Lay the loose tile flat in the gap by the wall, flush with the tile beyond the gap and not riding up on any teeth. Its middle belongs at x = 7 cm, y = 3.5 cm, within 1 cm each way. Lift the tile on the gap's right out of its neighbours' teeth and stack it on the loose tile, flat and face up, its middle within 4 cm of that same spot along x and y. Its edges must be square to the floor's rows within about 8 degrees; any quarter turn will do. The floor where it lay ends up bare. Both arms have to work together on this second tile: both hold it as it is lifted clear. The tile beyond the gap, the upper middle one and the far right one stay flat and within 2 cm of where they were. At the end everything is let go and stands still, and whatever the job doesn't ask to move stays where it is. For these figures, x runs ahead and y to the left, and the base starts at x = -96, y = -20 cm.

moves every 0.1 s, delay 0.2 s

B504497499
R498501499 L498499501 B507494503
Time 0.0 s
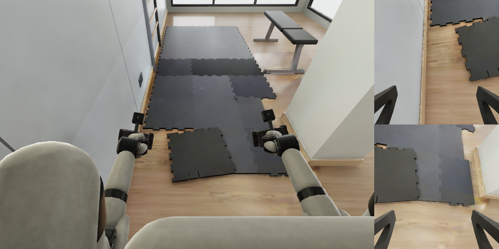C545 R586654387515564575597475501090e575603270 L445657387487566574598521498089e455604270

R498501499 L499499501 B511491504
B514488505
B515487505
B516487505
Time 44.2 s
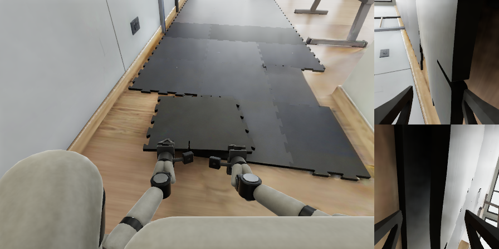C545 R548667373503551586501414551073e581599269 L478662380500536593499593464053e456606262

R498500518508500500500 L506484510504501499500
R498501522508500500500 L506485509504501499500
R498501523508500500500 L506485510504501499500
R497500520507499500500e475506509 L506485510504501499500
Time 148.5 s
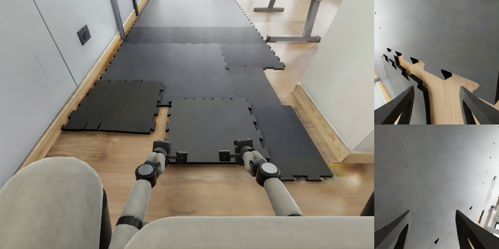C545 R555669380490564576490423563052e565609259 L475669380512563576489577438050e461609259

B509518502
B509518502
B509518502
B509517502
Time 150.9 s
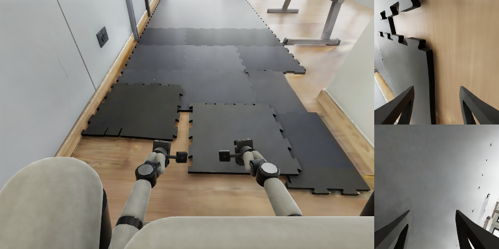C545 R555669380490564576490423563052e565609259 L475669380512563576489577438050e461609259

B510518502
B510517502
B509517502
B509517502
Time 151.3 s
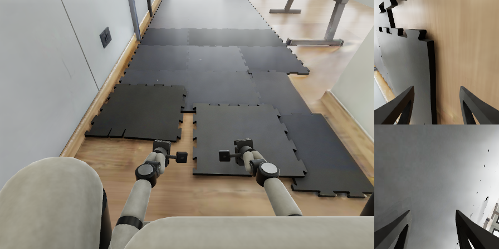C545 R555669380490564576490423563052e565609259 L475669380512563576489577438050e461609259

B509518502
B509518501
B509518501
B509518502
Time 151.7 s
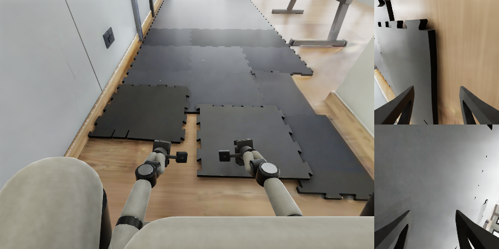C545 R555669380490564576490423563052e565609259 L475669380512563576489577438050e461609259

B509518502
B509518502
B510518502
B510517502
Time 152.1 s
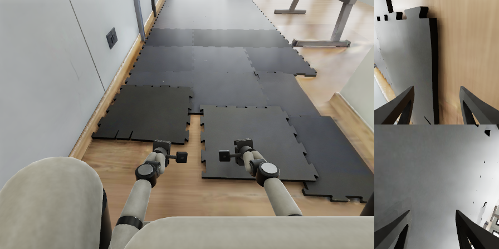C545 R555669380490564576490423563052e565609259 L475669380512563576489577438050e461609259

B510517502
B509517502
B509518501
B509518501
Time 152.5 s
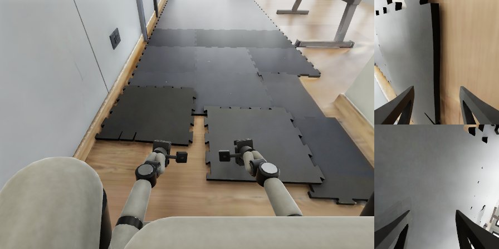C545 R555669380490564576490423563052e565609259 L475669380512563576489577438050e461609259

B509518502
B509518502
B509518502
B509518502
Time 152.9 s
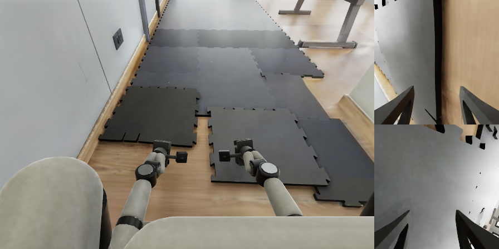C545 R555669380490564576490423563052e565609259 L475669380512563576489577438050e461609259

B509518502
B510517502
B510517502
B510517501
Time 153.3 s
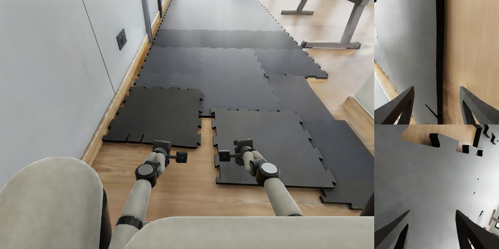C545 R555669380490564576490423563052e565609259 L475669380512563576489577438050e461609259

B509518501
B509518502
B509518502
B509518502
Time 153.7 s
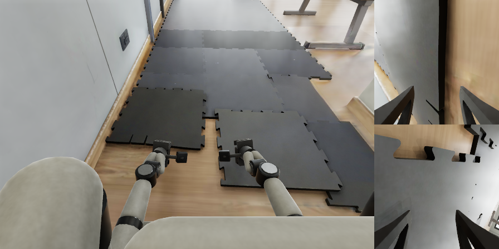C545 R555669380490564576490423563052e565609259 L475669380512563576489577438050e461609259

B509518502
B509518502
B509518502
B509517501
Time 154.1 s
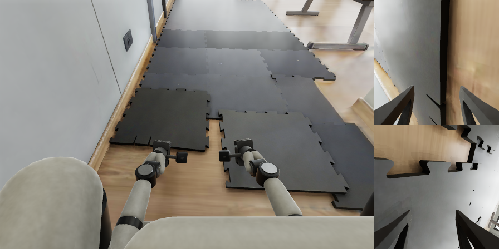C545 R555669380490564576490423563052e565609259 L475669380512563576489577438050e461609259

B510517502
B510517502
B510518502
B509518502
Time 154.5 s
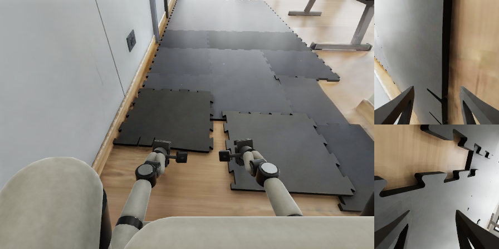C545 R555669380490564576490423563052e565609259 L475669380512563576489577438050e461609259

B509518502
B509518502
B509517501
B509517501
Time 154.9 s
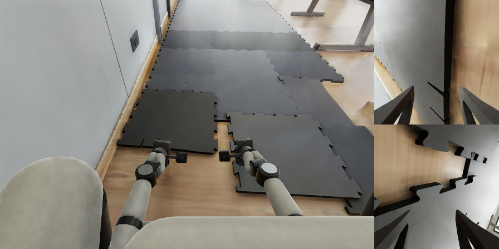C545 R555669380490564576490423563052e565609259 L475669380512563576489577438050e461609259

B509517502
B509518502
B510518502
B510518502
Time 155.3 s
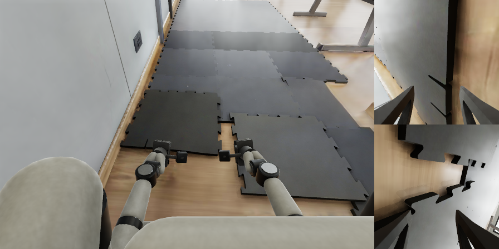C545 R555669380489564576490423563052e565609259 L475669380512563576489577438050e461609259

B510518502
B509518502
B509518501
B509518502
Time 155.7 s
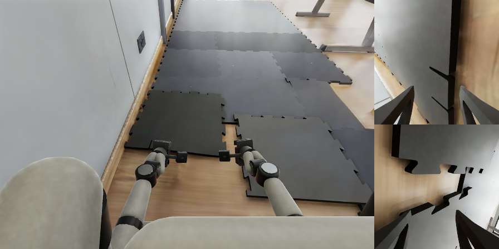C545 R555669380489564576490423563052e565609259 L475669380512563576489577438050e461609259

B509517502
B509517502
B509517502
B509518501
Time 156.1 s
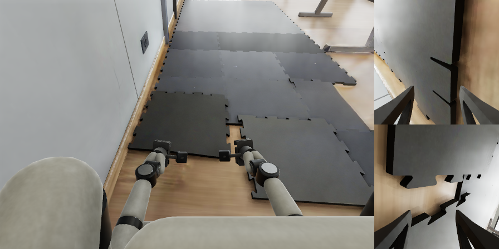C545 R555669380489564576490423563052e565609259 L475669380512563576489577438050e461609259

B510518501
B510518502
B510518502
B509518502
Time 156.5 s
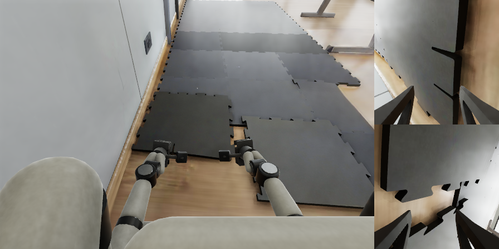C545 R555669380489564576490423563052e565609259 L475669380512563576489577438050e461609259

B509518502
B509518502
B507513501
B505508501
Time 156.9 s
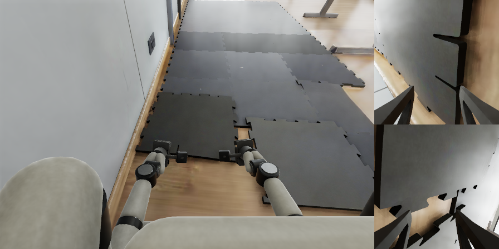C545 R555669380489564576490423563052e565609259 L475669380512563576489577438050e462609259

B503504500
hold
hold
hold
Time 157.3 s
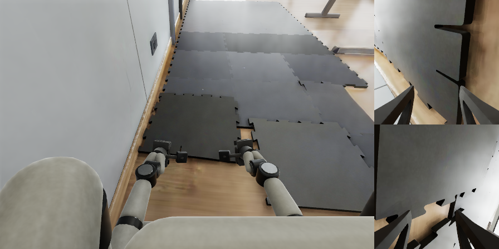C545 R555669380489564576490423563052e565609259 L475669380512563576489577438050e461609259

R498499501e501500501
R493496503502502501500e502500501
R486491505504504502500e503499502
R482487506506505503500e505498503
R482484505506507502500e508497504
R482485500506509502500e509496504
R481487494506509501500e509496503
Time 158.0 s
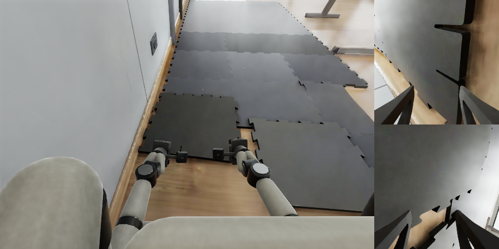C545 R548665381493559580497420559052e566608260 L475669380512563576489577438050e461609259

R485493487504509500500e510496502
R489497482502508499500e510495502
R492498480501508499500e510496502
R497499481501507498500e508496502
